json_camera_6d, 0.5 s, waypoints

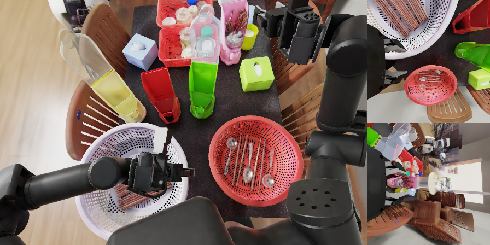R 243 -327 588, -9 -71 70, 98 -17 -4, 53. L 3 170 704, 50 20 84, 86 -2 -51, 56. Camera 937, -10 -33 -94
{"right": {"position": [0.243, -0.327, 0.588], "rotation": [-0.153, -0.686, -0.712, 0.984, -0.175, -0.043], "gripper": 0.053}, "left": {"position": [0.003, 0.170, 0.704], "rotation": [0.084, -0.979, 0.187, 0.863, -0.022, -0.505], "gripper": 0.056}}

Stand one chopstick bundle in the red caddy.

{"right": {"position": [0.243, -0.327, 0.589], "rotation": [-0.155, -0.686, -0.711, 0.984, -0.174, -0.047], "gripper": 0.052}, "left": {"position": [-0.083, 0.149, 0.763], "rotation": [0.571, -0.820, 0.035, 0.742, 0.498, -0.450], "gripper": 0.061}}
